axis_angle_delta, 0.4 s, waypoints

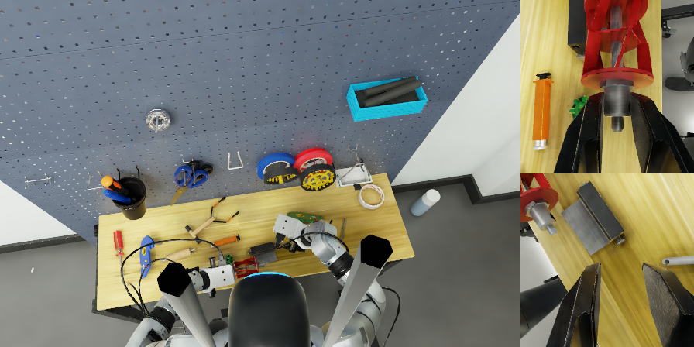R 282 -78 107, 15 46 -88, 92 -38 -4, 30. L 213 85 63, 33 -62 -71, -94 -19 -27, 18. Camera 6 17 1128, 43 -3 -90, -4 -100 1

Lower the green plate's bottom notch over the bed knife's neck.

right position: 1.8 -0.7 -0.5; rotation: -0.79 -0.61 0.00 20.0; gripper: 2.9
left position: -0.2 -0.3 -0.1; rotation: -0.32 0.94 0.11 0.6; gripper: 0.3
